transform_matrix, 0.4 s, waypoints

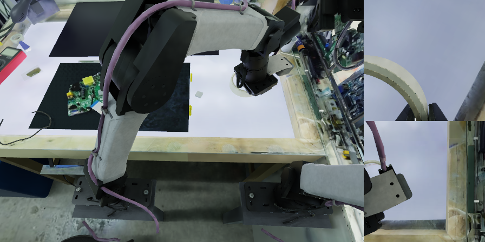R 275 -261 300, 47 1 -88, 1 -100 0, 90. L 289 -164 82, 13 -27 -96, -89 -45 1, 9. Camera -77 18 549, 49 5 -87, 4 -100 -4
right matrix: 0.881 0.010 0.473 0.275 0.007 -1.000 0.009 -0.261 0.473 -0.004 -0.881 0.300; gripper: 0.090
left matrix: 0.435 -0.892 0.125 0.289 -0.850 -0.453 -0.268 -0.164 0.296 0.010 -0.955 0.082; gripper: 0.009

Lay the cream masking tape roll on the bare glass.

left matrix: 0.406 -0.905 0.129 0.283 -0.855 -0.426 -0.295 -0.185 0.321 0.009 -0.947 0.065; gripper: 0.000
